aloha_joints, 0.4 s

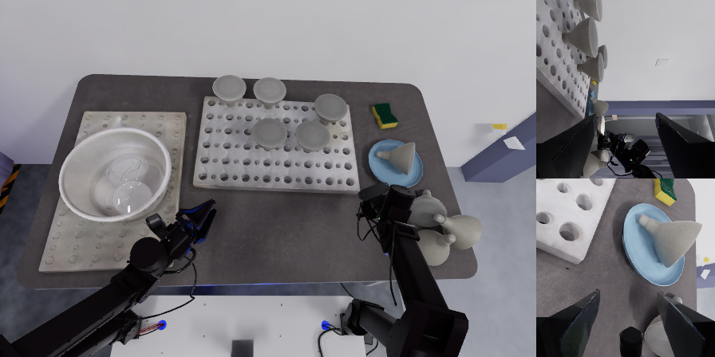R joints -14 73 39 -6 8 -43, 345 -420 112, 68 -32 -66, 18 -80 57, 58. L joints -38 58 16 43 4 -90, 263 83 213, 75 -67 0, 0 0 100, 62. Camera 2 -2 925, 44 -7 -90, -2 -100 7
[-0.662, 1.010, 0.276, 0.748, 0.064, -1.569, 0.68, -0.247, 1.280, 0.681, -0.102, 0.139, -0.742, 0.63]

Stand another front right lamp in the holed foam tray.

[-0.662, 1.010, 0.276, 0.748, 0.064, -1.569, 0.68, -0.385, 1.208, 0.700, -0.210, 0.209, -0.971, 0.64]
